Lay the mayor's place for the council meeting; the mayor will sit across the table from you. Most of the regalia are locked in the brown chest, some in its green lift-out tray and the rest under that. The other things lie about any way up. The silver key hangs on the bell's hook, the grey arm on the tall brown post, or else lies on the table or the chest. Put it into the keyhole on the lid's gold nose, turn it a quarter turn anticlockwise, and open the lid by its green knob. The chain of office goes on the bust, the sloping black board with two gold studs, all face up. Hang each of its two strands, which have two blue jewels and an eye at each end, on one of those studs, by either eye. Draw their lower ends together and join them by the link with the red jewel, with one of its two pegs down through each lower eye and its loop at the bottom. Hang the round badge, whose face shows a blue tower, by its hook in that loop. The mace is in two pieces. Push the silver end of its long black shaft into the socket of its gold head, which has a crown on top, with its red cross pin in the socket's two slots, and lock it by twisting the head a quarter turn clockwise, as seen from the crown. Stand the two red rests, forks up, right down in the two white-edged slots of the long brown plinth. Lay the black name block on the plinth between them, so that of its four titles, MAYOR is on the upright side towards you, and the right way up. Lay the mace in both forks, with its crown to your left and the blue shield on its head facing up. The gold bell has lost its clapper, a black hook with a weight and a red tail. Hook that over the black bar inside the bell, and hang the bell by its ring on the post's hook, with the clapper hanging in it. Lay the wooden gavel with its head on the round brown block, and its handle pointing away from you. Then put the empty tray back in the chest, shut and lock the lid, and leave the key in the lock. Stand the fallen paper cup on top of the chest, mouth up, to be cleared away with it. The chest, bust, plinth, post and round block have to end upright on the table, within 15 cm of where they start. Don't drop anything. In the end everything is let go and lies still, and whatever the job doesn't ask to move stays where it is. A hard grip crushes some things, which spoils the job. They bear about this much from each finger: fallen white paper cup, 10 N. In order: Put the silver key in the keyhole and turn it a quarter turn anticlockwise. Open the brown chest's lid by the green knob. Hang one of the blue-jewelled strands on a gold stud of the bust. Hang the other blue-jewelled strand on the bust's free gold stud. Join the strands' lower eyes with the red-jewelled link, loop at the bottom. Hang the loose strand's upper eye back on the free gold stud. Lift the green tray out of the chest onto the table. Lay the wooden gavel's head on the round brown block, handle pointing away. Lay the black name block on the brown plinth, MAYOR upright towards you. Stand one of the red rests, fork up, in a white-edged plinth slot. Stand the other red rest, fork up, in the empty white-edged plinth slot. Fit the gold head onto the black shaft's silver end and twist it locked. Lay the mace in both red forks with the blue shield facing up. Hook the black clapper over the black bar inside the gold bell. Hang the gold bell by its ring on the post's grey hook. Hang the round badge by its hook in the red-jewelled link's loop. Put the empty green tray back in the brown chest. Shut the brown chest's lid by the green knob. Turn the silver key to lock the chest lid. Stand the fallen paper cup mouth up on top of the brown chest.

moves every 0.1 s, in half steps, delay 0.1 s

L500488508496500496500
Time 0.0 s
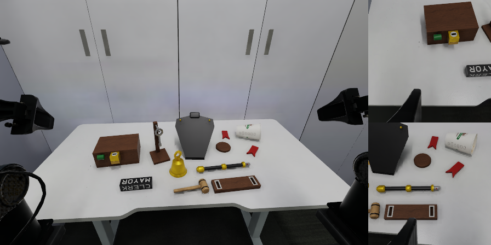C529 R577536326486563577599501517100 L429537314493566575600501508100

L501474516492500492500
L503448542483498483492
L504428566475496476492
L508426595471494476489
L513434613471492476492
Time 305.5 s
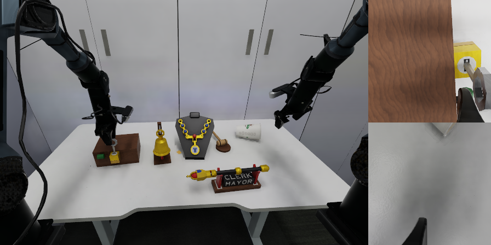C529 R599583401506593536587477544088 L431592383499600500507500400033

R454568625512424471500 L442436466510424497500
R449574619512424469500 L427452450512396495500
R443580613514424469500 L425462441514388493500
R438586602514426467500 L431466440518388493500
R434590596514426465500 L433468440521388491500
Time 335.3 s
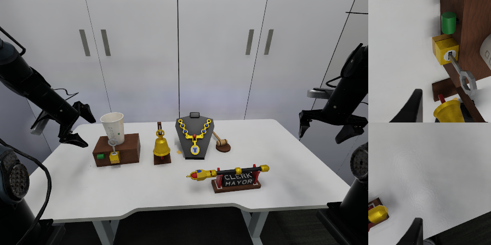C529 R602573359508597524595500469091 L419580375531589534490467594098

hold
hold
hold
hold
hold
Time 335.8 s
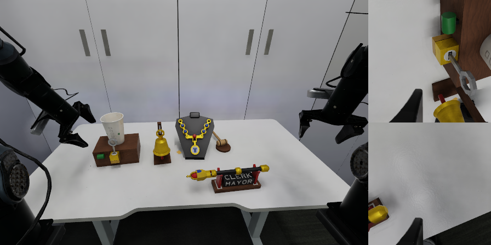C529 R602573359508597524595500469091 L419580375531589534490467594098

done
